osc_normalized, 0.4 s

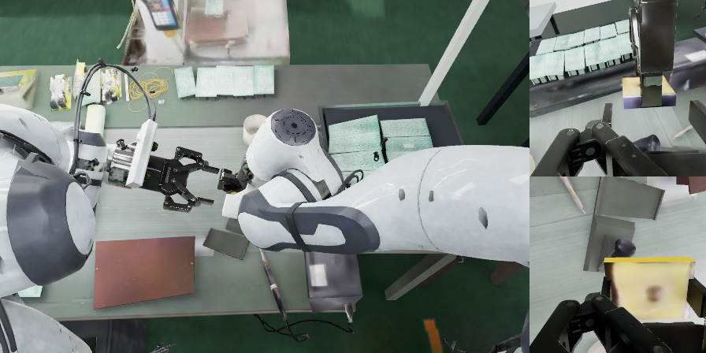R 399 98 171, 14 27 -95, 10 95 28, 70. L 410 164 196, -9 -95 -31, -98 14 -14, 72. Camera 9 53 951, 49 0 -87, -1 -100 0

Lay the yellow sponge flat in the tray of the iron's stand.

[-0.168, 0.230, -0.303, -0.340, 0.248, -0.331, 0.31, 0.216, 0.249, 0.017, 0.221, -0.296, -0.377, -0.64]
